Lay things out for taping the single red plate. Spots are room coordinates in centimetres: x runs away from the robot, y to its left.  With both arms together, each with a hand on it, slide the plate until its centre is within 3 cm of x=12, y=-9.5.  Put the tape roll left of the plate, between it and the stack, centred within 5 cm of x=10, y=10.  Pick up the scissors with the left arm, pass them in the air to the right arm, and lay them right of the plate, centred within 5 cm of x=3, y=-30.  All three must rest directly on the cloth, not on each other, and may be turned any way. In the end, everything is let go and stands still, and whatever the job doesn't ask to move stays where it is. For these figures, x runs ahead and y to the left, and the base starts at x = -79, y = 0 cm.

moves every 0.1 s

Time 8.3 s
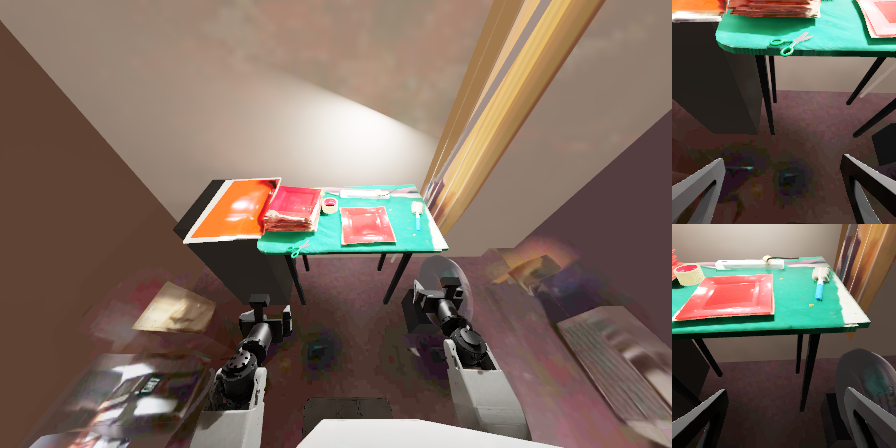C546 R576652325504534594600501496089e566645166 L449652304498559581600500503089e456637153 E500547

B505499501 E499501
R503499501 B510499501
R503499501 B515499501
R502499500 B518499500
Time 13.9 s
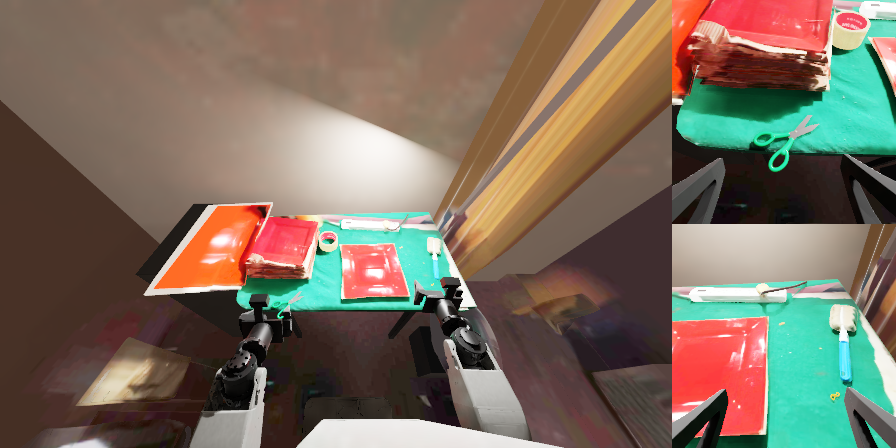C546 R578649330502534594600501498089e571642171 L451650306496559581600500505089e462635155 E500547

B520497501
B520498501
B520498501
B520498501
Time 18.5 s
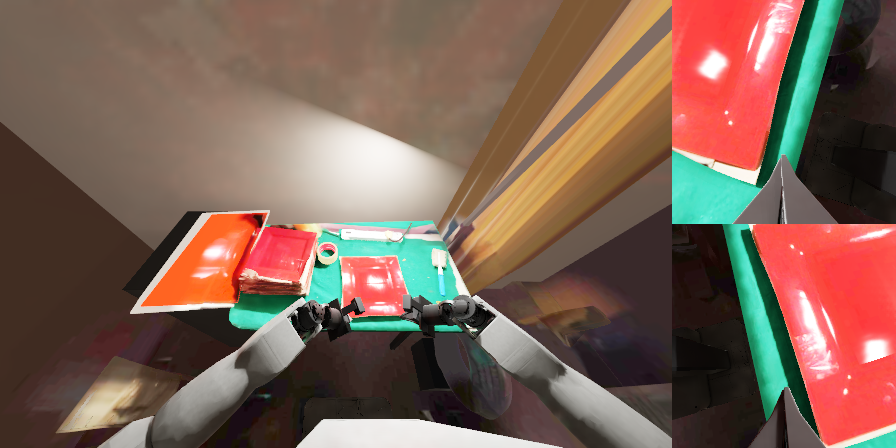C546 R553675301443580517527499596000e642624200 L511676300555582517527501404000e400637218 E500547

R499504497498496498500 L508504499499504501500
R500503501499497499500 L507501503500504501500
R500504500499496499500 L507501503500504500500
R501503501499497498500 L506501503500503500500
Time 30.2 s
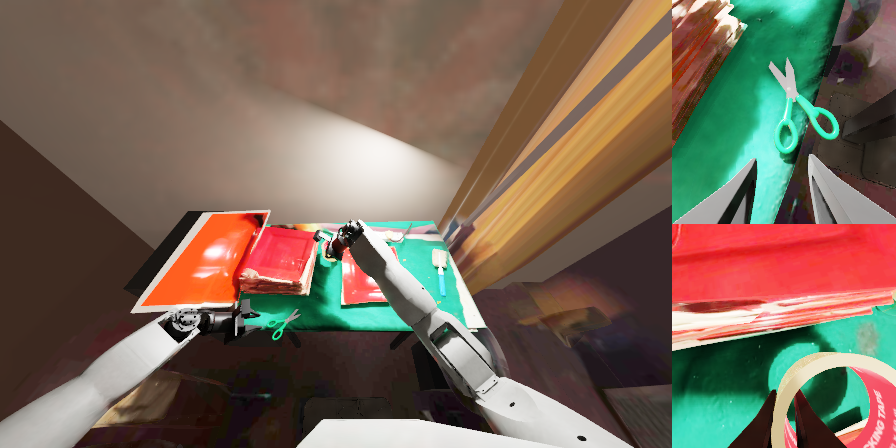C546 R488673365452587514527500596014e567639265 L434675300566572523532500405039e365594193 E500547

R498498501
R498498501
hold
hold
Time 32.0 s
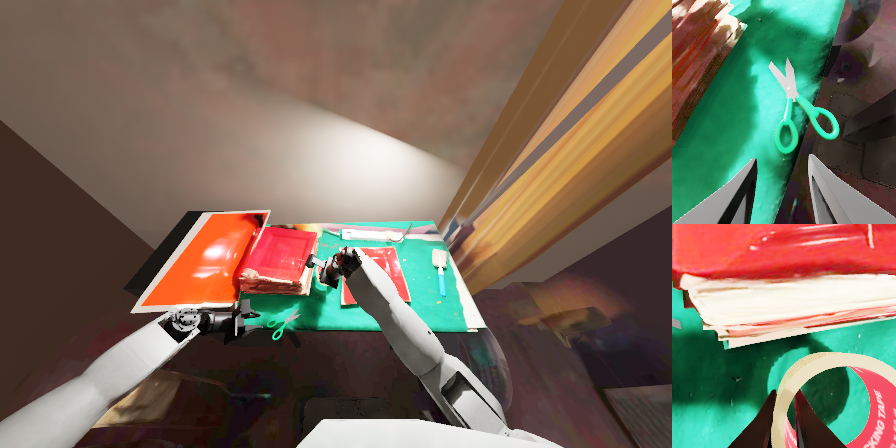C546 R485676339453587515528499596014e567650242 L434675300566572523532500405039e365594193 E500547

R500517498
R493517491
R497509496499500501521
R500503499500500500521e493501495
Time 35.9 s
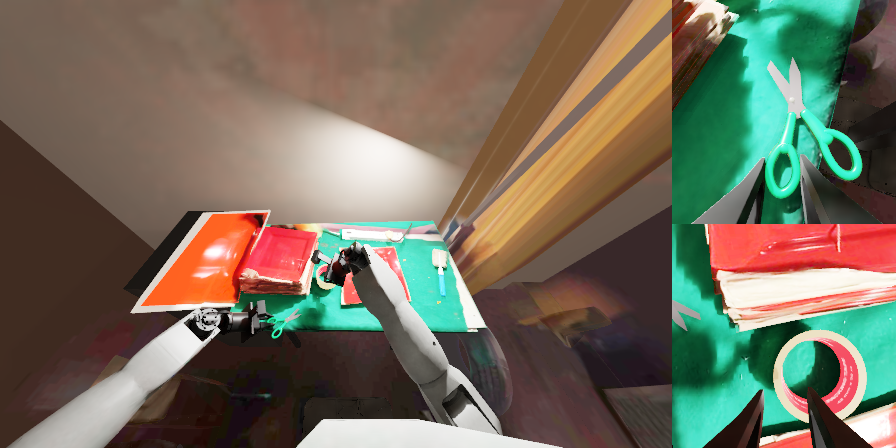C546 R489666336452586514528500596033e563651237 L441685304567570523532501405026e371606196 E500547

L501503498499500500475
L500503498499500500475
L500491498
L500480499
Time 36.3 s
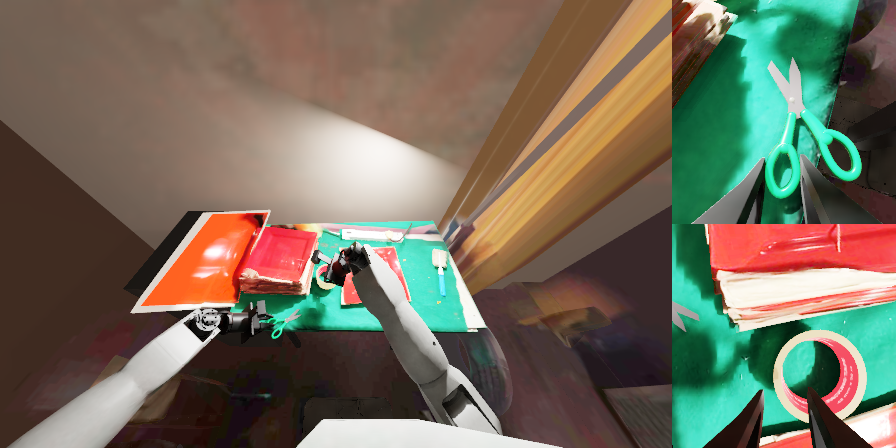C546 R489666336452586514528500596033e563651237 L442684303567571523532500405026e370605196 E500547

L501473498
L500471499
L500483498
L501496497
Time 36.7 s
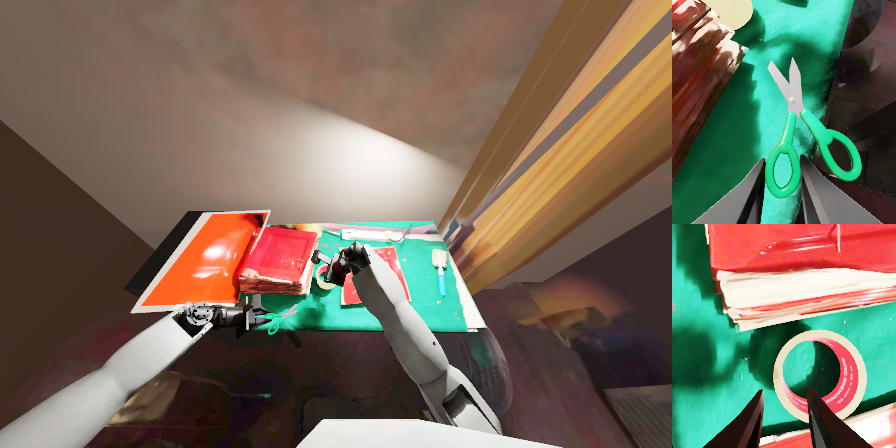C546 R489666336452586514528500596033e563651237 L441674304567571523532501405026e367600196 E500547

L501502497
L501502498
hold
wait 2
R513496496 L511491500
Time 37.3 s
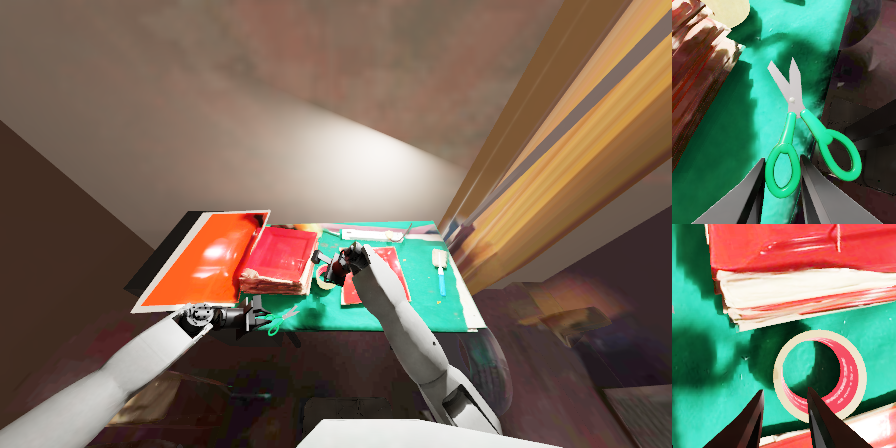C546 R489666336452586514528500596033e564651237 L441675303567571522532500405026e367600196 E500547

R527491491 L522482500
R523493493 L520484499
R526495494e507503488 L521484502501502499490
R527492491e507503486 L523485504500502500490
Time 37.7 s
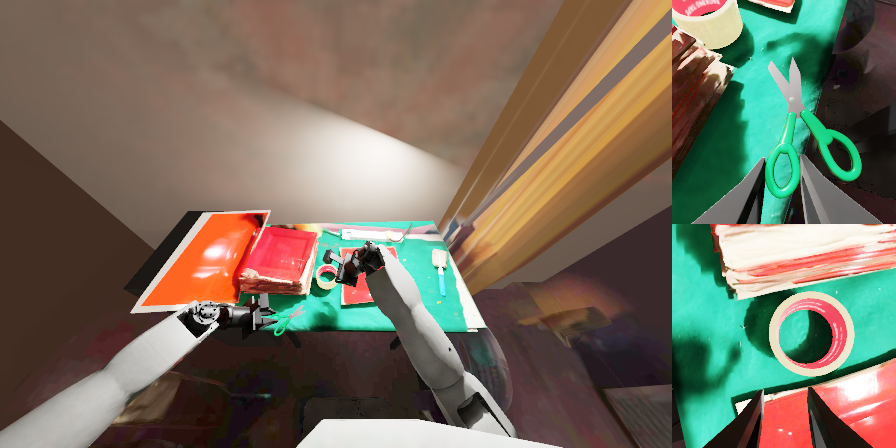C546 R500663334453587515529500596033e570652235 L449670302567572521531498405026e367600197 E500547

R527488486 L530479506501503500490
R518492491 L522482506502503499490
R524493492 L519488507502505500490
R515495494 L513496505501504500490
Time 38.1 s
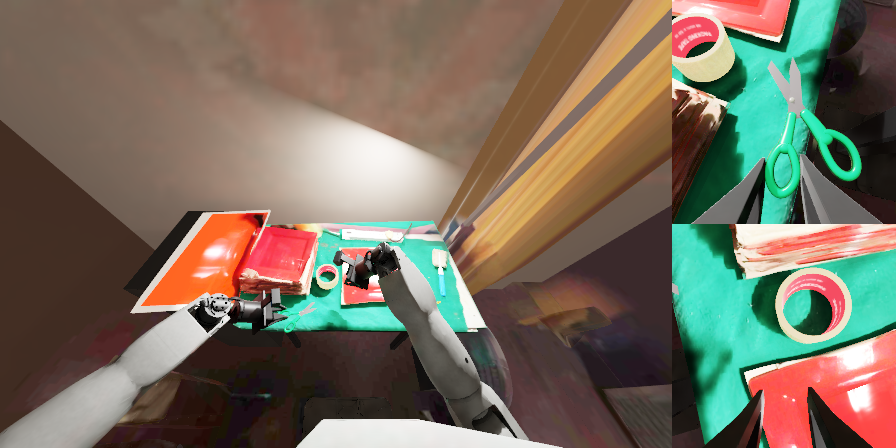C546 R508659330452587515529500596033e575652231 L458665303568571518526499403026e369604201 E500547

R519493490500499502500e510502488 L520493508501505500490
R513496493e505501490 L513492509501503500490
R519493490500499502500 L521490511501506500490
R513495491 L515492508501505500490
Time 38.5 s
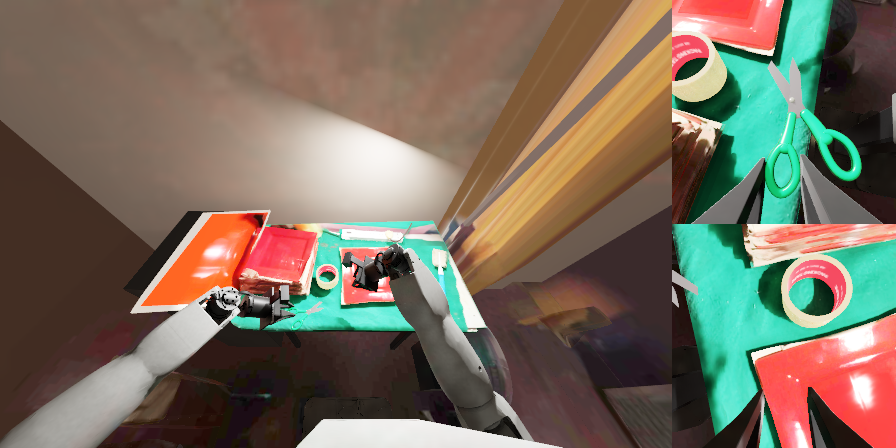C546 R515657327450585514528501596033e579653227 L465663305569571513520499402026e371608206 E500547

R515493486502497505514 L521492511502507499490
R509497490502498504514 L516493510502505500490
R511497483501497506507e515501480 L521493512501506500490
R505498487500497505500e516499489 L516495509501505500490
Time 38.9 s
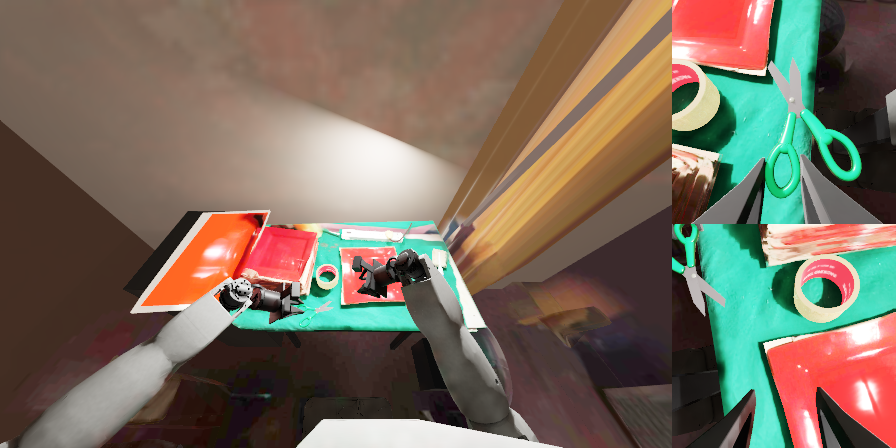C546 R518655322443581512524502597046e582653221 L472662307570571507511499401026e375613213 E500547

R512494485501497505500 L521494512501507499490
R510495485503496508512 L525494513501510499490
R503497487502497507512 L520494513501507500490
R497501484500497508507e512499483 L524490516503508499490
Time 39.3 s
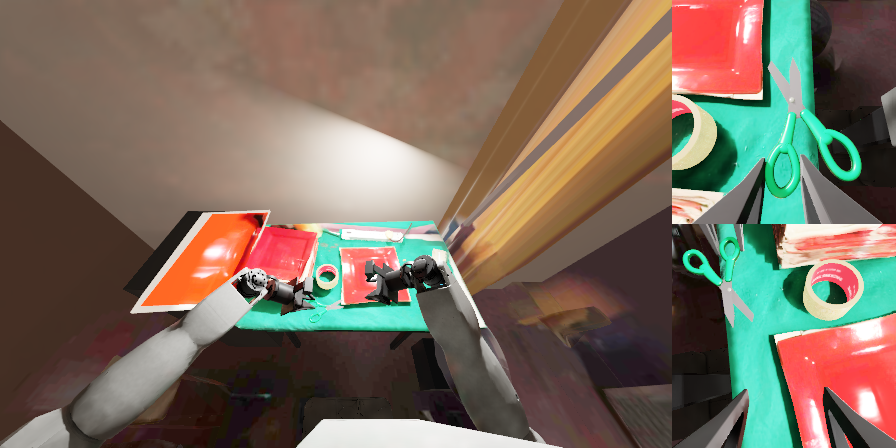C546 R522653317435575512520501598056e586653215 L481661310571571499500499400026e380619222 E500547

R494498483501495510500e515498484 L526493513502510500490
R502499485502495508508 L531494516501511500490
R505500490502498506508 L531491517501510499490
R499500489501498506505e512498488 L526491516502509499490
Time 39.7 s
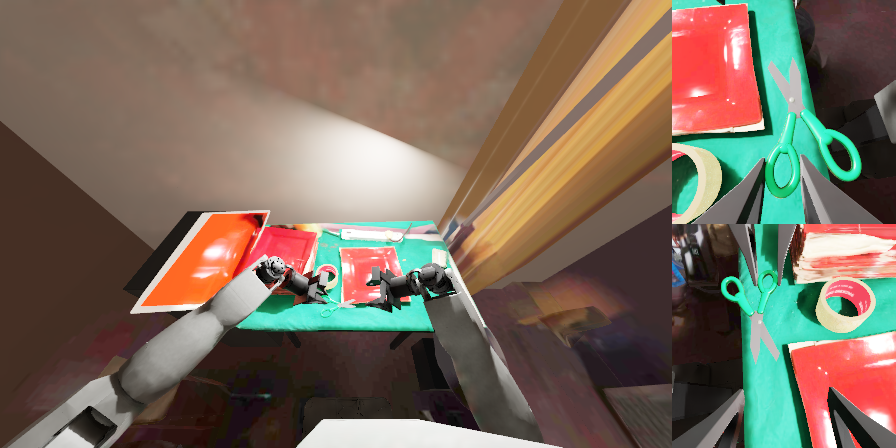C546 R522652313426567511515501599064e589652209 L491659313570571488485498401026e387623233 E500547

R496498490501497505500e515497493 L521493513502507499490
R500500493501497502500 L512496508501504499490
R504500500 L510497506501504500490
Re511497502 L510498505500504500490
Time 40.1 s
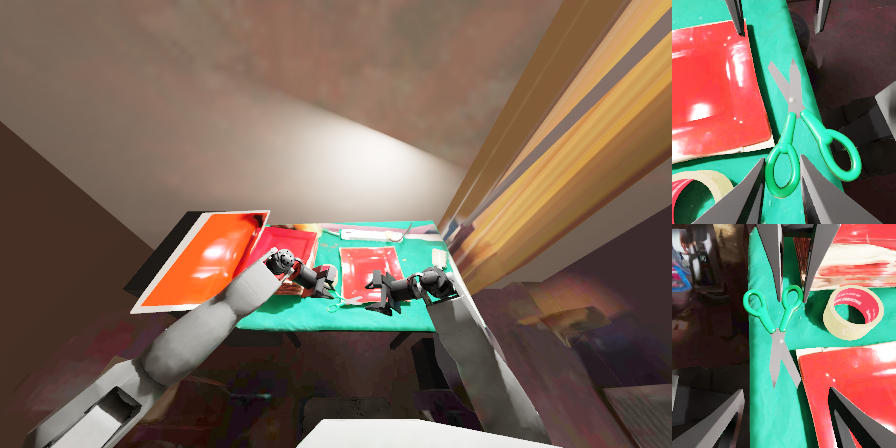C546 R522652311424564509513500599064e593652207 L497658316569570484478499402026e392625239 E500547

Re513497503 L510498505500504500490
L510496506501503500490
L508497505501503500490
R499498502 L508499504
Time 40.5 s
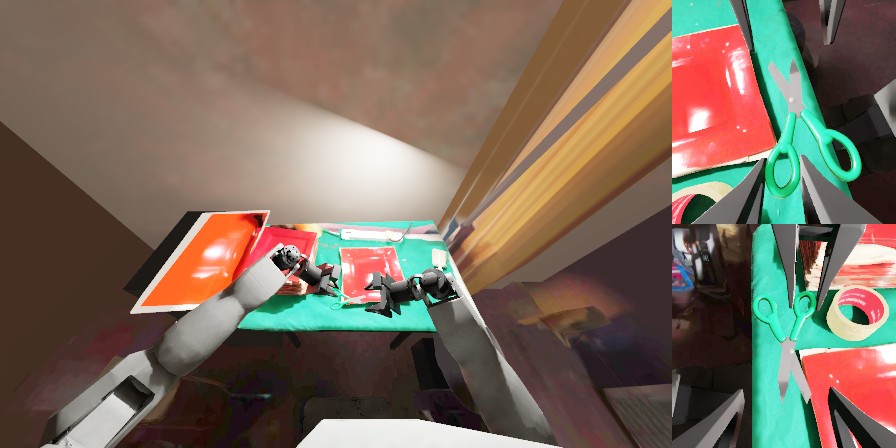C546 R522653310424564508511501599064e596651208 L500657317569570481474500403026e395626243 E500547

R499499501 L508499503501503500490
Re509498503 L507499503
Re509498503 L504498503
L501498502
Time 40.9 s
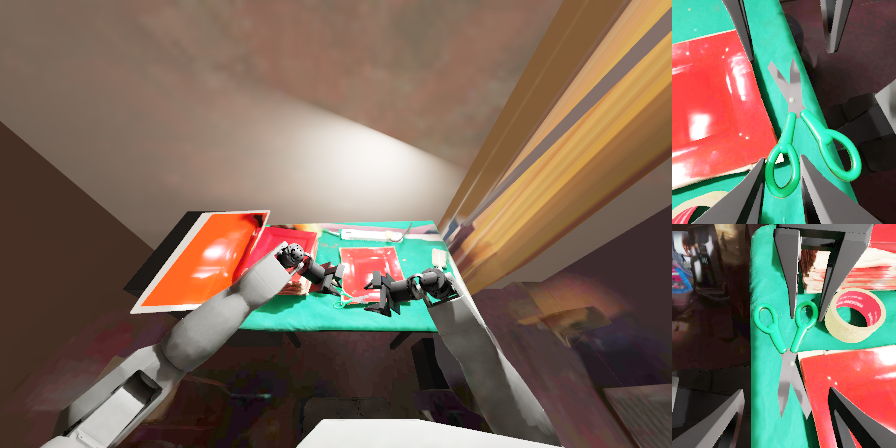C546 R521652310423564509512500599064e597650208 L502657318568570480472500404026e397627245 E500547

hold
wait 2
R493502502
R488505504
R490504503
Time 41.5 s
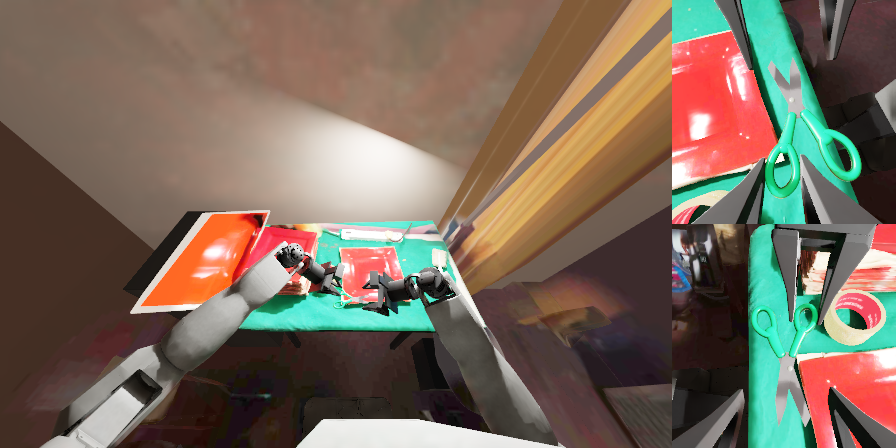C546 R519653311424564509512500599064e597651209 L502657318568571480472500404026e397627245 E500547

R492507502
R494509502
R494510503
R494507502
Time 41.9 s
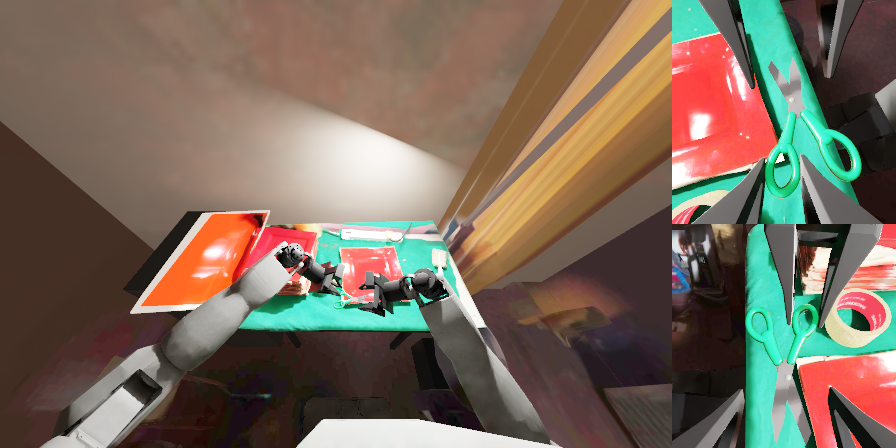C546 R517656311424564509512501599064e595651209 L502657318568571480472500404026e397627245 E500547

R495505501500500499500
R498506501
R499508501
R499510501
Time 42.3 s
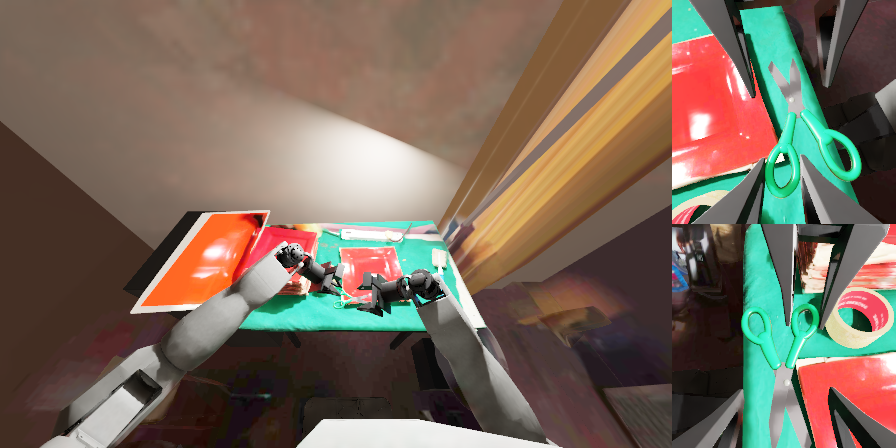C546 R516657312424565510513500599064e594651210 L502657318568571480472500404026e397627245 E500547

R498507500
R499504500499499500495
R499502500500499500495
R500502500500500500490
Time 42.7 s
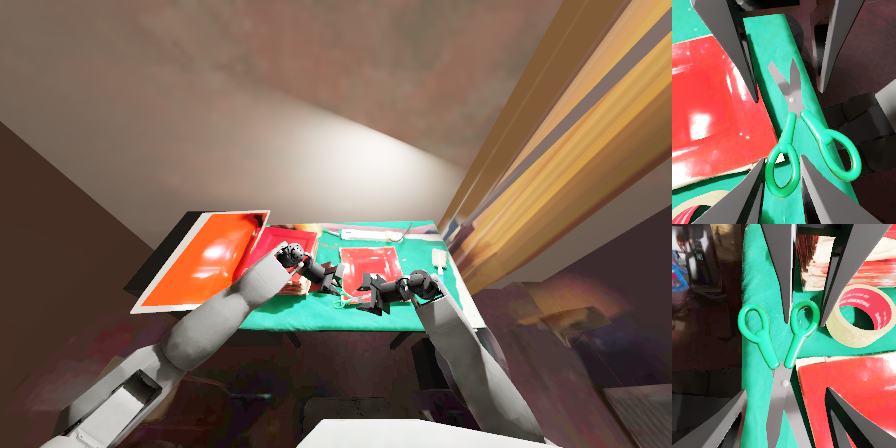C546 R516659312424565509512500599058e594651210 L502657318568571480472500404026e397627245 E500547

R500501499500500500490
R500501499500500500490
R500501499500500500490
R500501500500500500490
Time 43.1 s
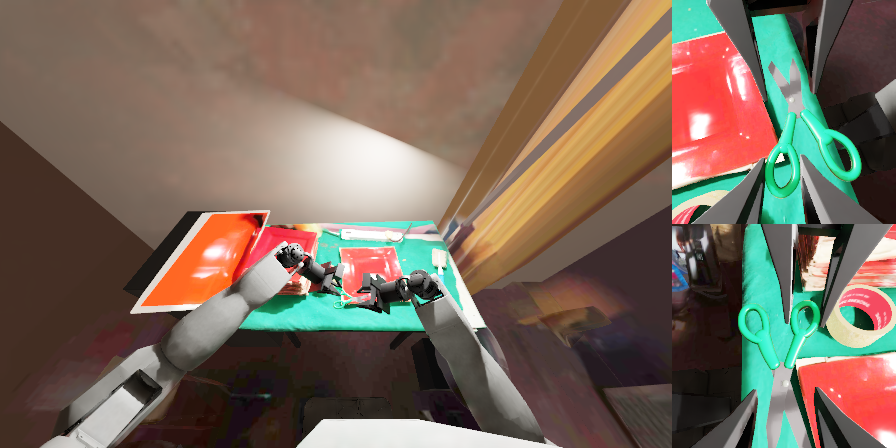C546 R516659312424565509512500599041e594651209 L502657318568571480472500404026e397627245 E500547

R500501500500500500490
R500501499500500500490
R500501499499500500490
R500501500500500500490
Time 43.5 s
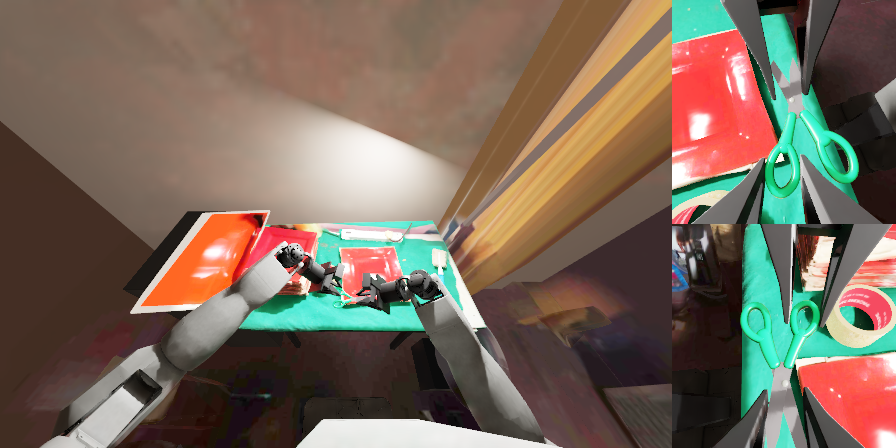C546 R516659312424565509512500599024e594651209 L502657318568571480472500404026e397627245 E500547

R500501500500500500490
R500501499500500500490
R499501499500500500491
R500501500500500500493
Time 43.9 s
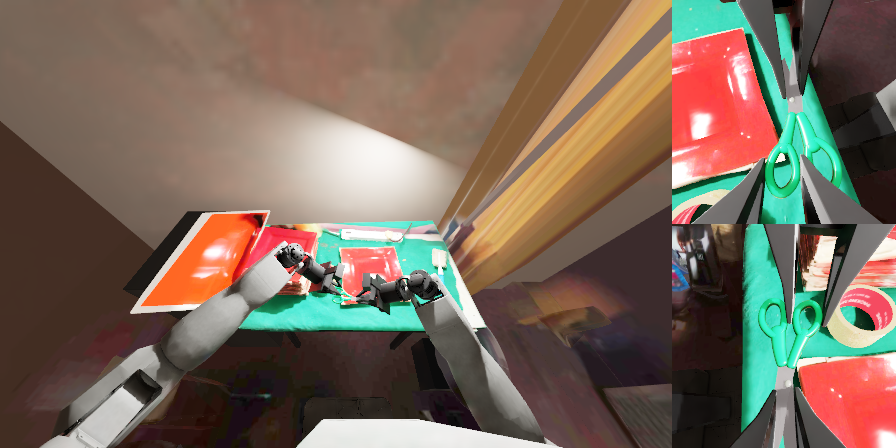C546 R516659312424565509512501599013e594651209 L502657318568571481472501404026e397627245 E500547

R500500500500500500494
R500501500500500500495
R500501500500500500495
R500501500500500500505
hold
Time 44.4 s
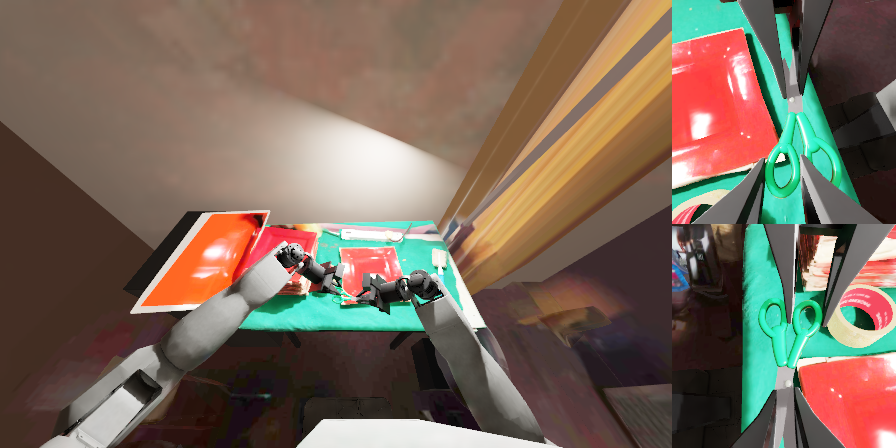C546 R516659312424565509512501599013e594651209 L502657318568571481472501404026e397627245 E500547

hold
hold
L500500500499500500515
L500501500499500500515
L500501500500500500514
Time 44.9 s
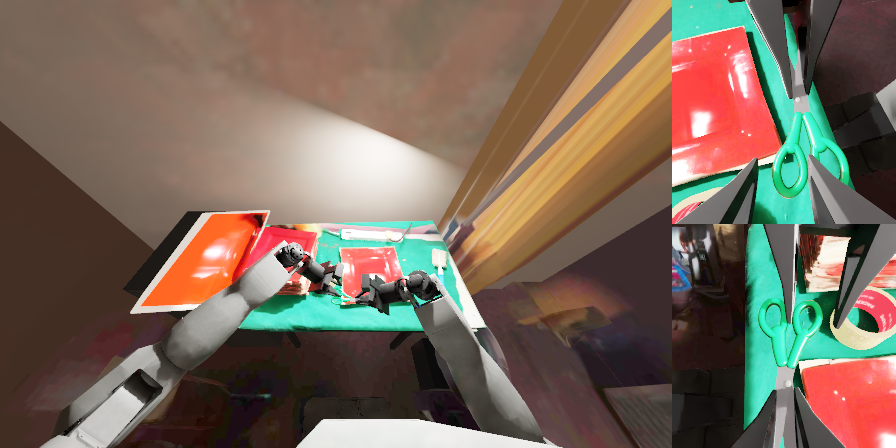C546 R515659311424565508511501599013e594651209 L501657319568571481473500404039e397627245 E500547

hold
hold
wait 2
L492499501
L484498501
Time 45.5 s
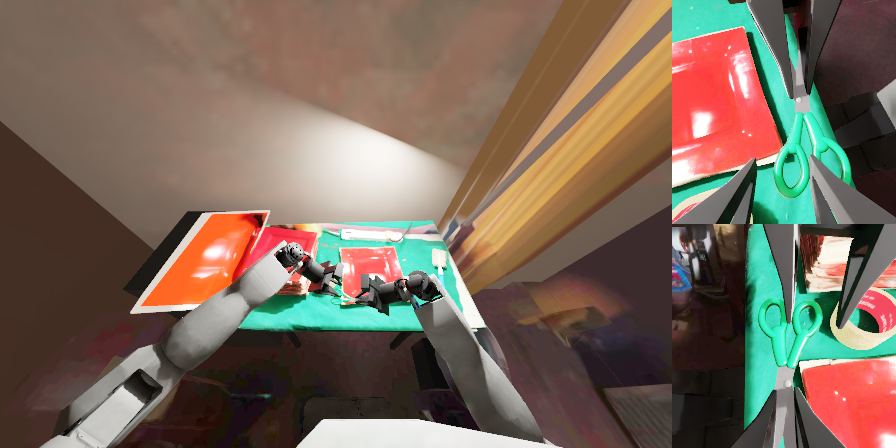C546 R515659311424564508511501599013e594651209 L501657319568570481472501404040e396626245 E500547

R511502502500505500500 L473495500
R522505504500509500500 L461493501
R525507507500509498500 L465497500499500503500
R536514511499513495500 L457499502499499505500
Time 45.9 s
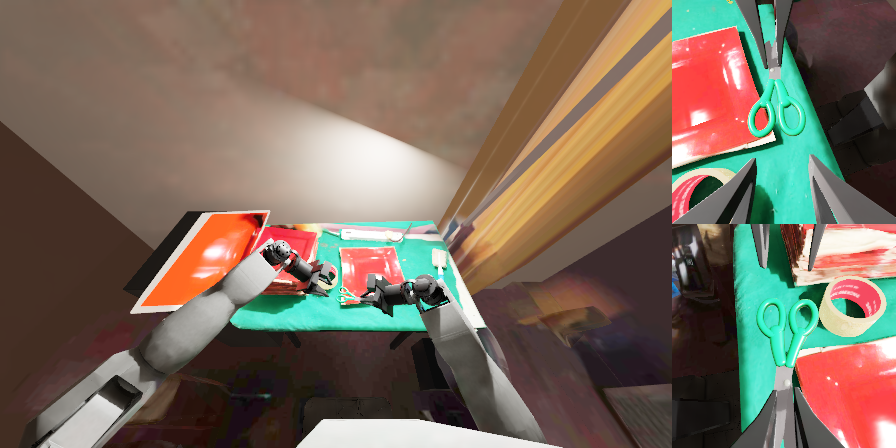C546 R522660314426565517522500598012e593651204 L491654318568570478470500405040e390622242 E500547

R529507504499512499500 L463491500
R520503498499510501500 L468487496
R521507495497511501500 L470488495
R527507499498514501500 L470489497
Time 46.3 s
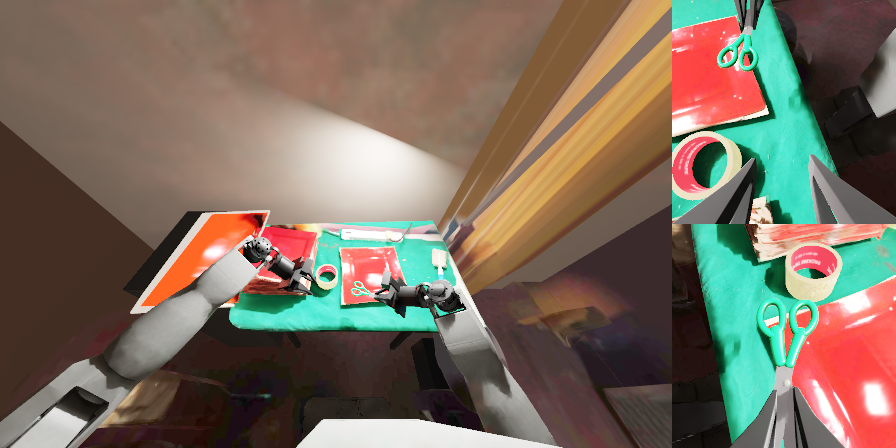C546 R534662316431566530540499592012e593651197 L479649317568570479471500404040e383616238 E500547

R520503499499511501500 L480493498
R518505497498510501500 L491498499
R521505498498512501500
R517502500499510501500
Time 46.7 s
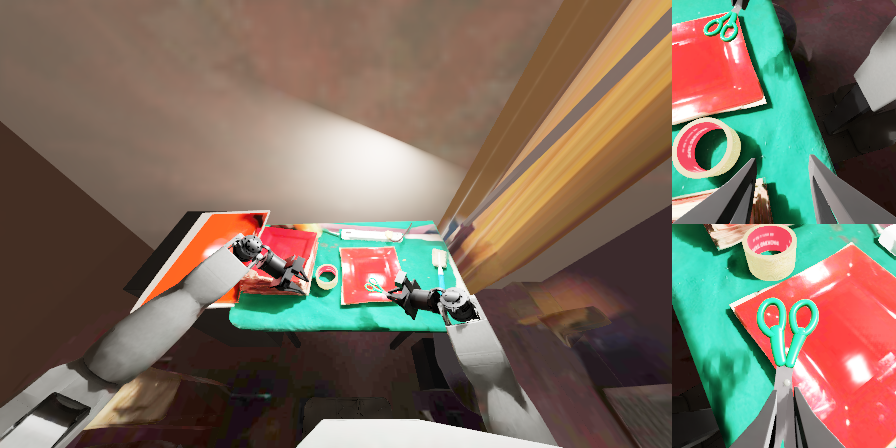C546 R546664318439567542556499583012e589651190 L474647317568571480472500404040e379613237 E500547

R519504500499511501500
R522505500499513502500
R515503499499510502500
R517505499499510501500e478501489
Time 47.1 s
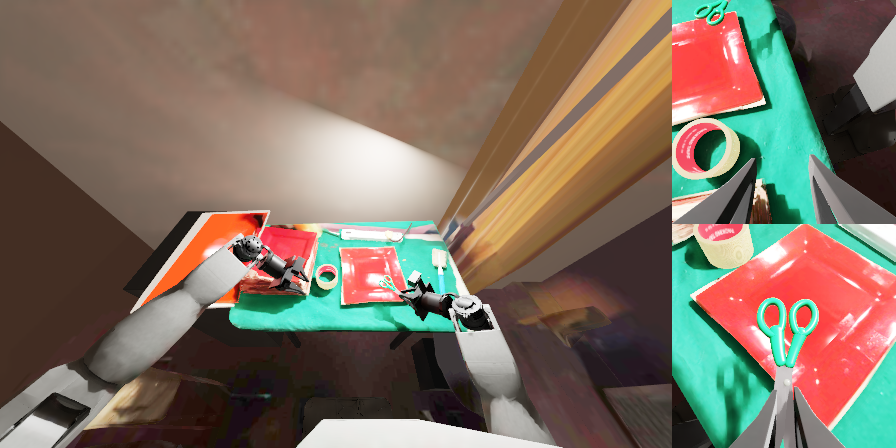C546 R556666319447567552570500572012e584651185 L474647317568570480471500404040e379613237 E500547

R522505501499513501500e473501490 Le497495502
R516502501500511502500 Le496495502
R515502501500510502500
R523505502499513501500 L496497504
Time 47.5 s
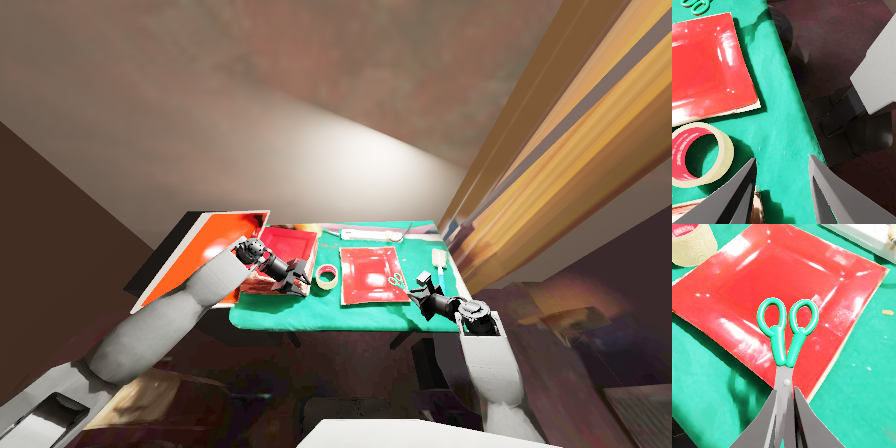C546 R566668321457567560581499558012e576651183 L475648315568570478471498404040e379613237 E500547

R519503502499511501500 L497497504
R517504502499510502500 L498498503
R521505503499512502500e474501502 L498498503
R518504503500510502500e477501502 L498498503
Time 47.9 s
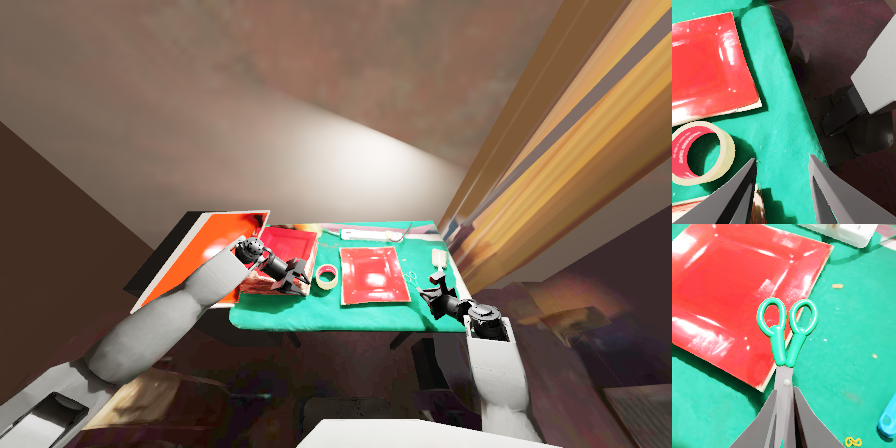C546 R578669322470568567591499542012e569651182 L475648316568570478471499404040e379613237 E500547

R517507503500510502500 L498499502
R519509504500512502500
R519507504500511501500
R509512503499506502500
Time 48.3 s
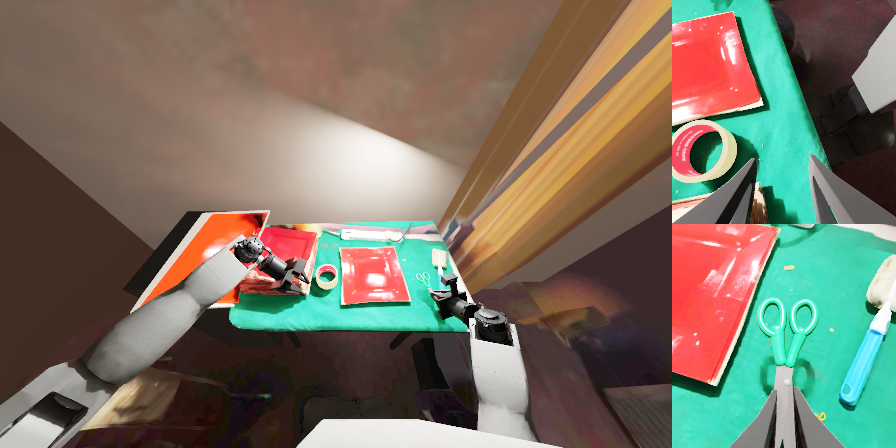C546 R588673323481569570596498527012e562651184 L475648316568570479471499404040e379613237 E500547

R503516503500504502500
R503516503500503502500
R498514501e504500497
R495511502e510500496
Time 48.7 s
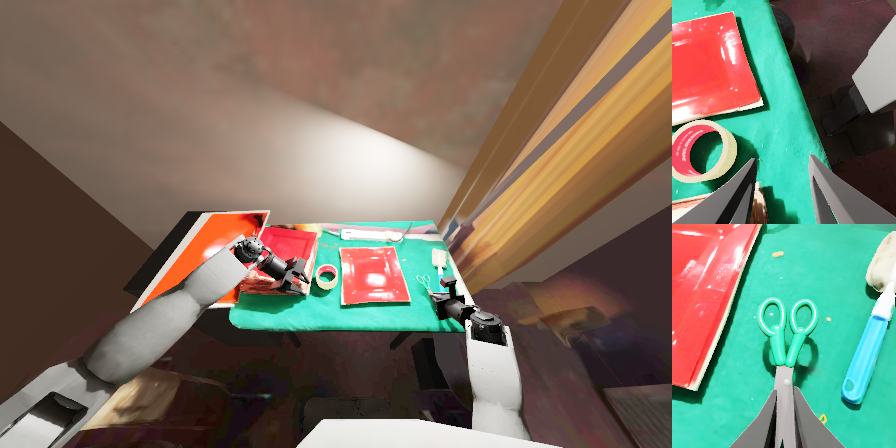C546 R589679324484568571597500522012e560651184 L475648316568570479471499404040e379612237 E500547

R498509501
R496509500
R495506500
R494505500e507499496
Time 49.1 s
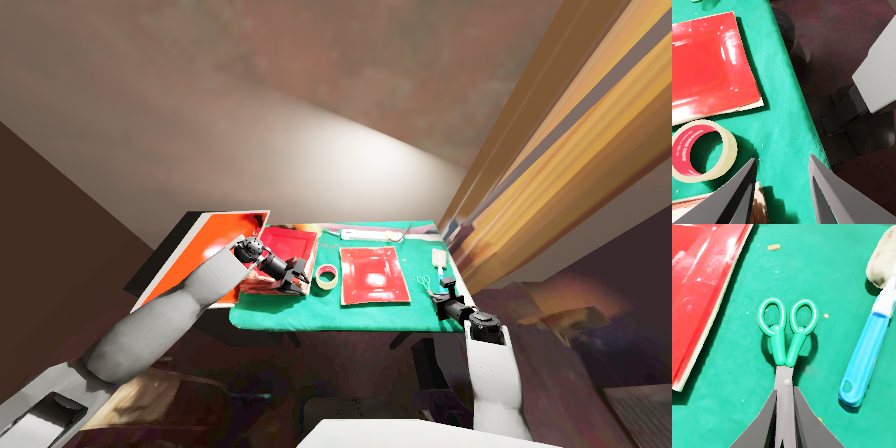C546 R590681324484568571597499522012e562652184 L475648316568570479471499404040e379612237 E500547

R494506500e509499495
R494509499
R497508499
R496504500
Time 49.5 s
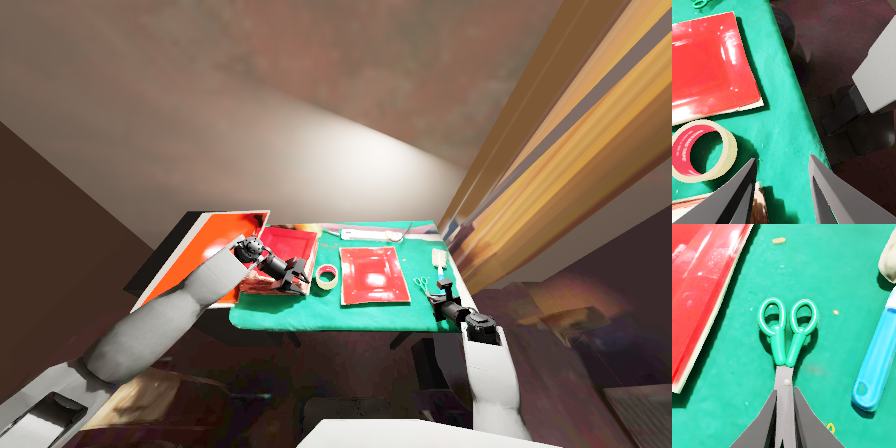C546 R589684324483569571597500523012e564651183 L475648316568570479471499404040e379612237 E500547

R496500500
R496499500
R495500500
R495500500
R495500500
R495499501
R496499501
R497500500
R497500500
R496500500
R496500500
R496500500
R498500500
hold
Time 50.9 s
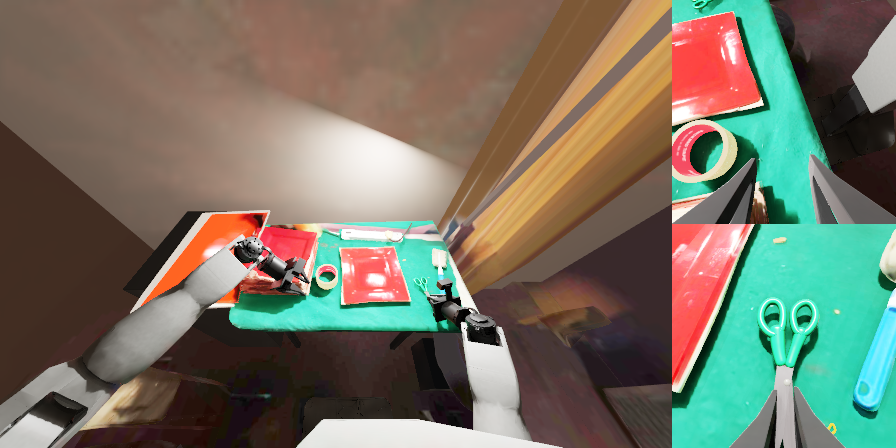C546 R589684324483568571597500523012e564651183 L475648316568570479471499404040e379612237 E500547

R500500500500500500520
R500500501500500500520
R500500500500500500513
hold
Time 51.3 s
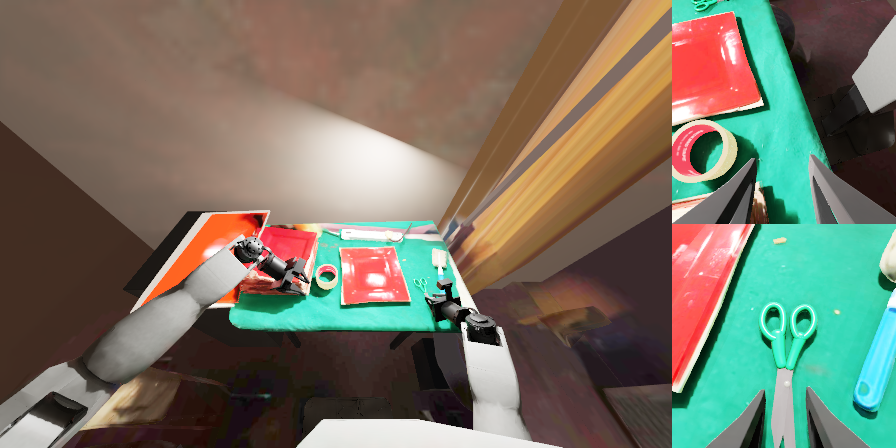C546 R589684324483568571597500523031e564651183 L475648316568570479471499404040e379612237 E500547

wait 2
R500492498
R501484495
R503473488
R504466483
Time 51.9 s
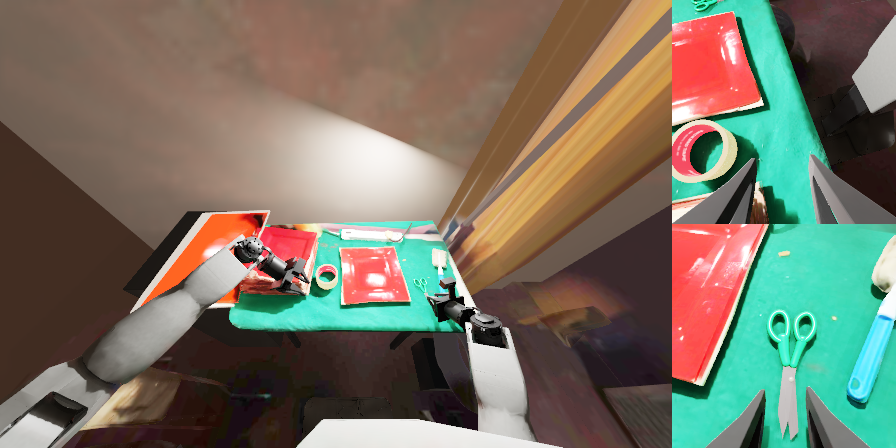C546 R588677322482568571597500524031e565651180 L475648316568570479471499404040e379612237 E500547

R507462477
R508460473e516492476
R507465475e515492478
R506471478
